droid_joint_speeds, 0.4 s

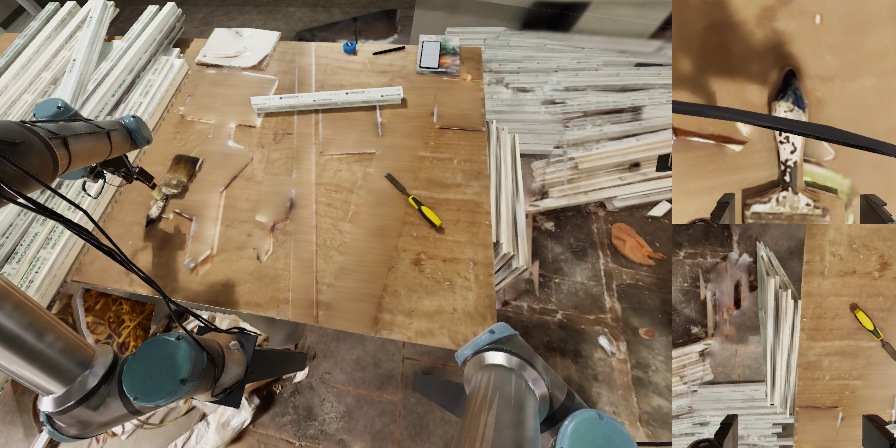R joints 46 -127 111 -95 -71 -41, 371 -403 517, 47 0 -88, 0 100 0, 87. L joints 120 -58 98 -130 -90 39, 470 779 114, 0 0 -100, 14 99 0, 87. Camera 73 8 859, 41 14 -90, 16 -98 -8

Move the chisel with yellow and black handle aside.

[0.08, 0.10, -0.01, -0.07, -0.04, 0.01, 0.00, 0.00, 0.00, -0.01, 0.00, 0.00, 0.00, 0.00]
